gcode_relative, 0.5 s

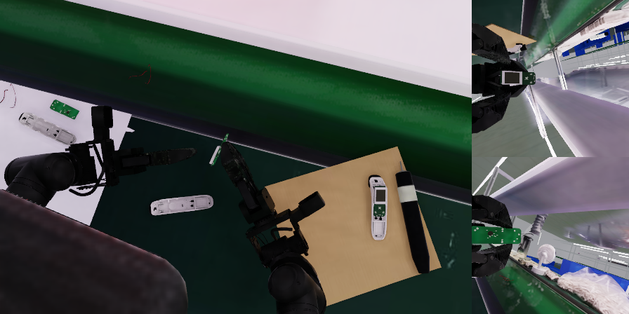R 324 8 176, 58 80 15, 33 -6 -94, 28. L 284 66 166, 50 -86 13, -28 -1 96, 49. Camera 175 -85 945, 18 8 -98, 42 -91 0

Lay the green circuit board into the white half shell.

T1 G91 G1 X1.0 Y-2.7 Z1.9 A1.4 B0.5 C-0.7 S0.3
T2 G91 G1 X-2.2 Y-3.2 Z0.5 A-0.8 B-0.1 C0.0 S47.2
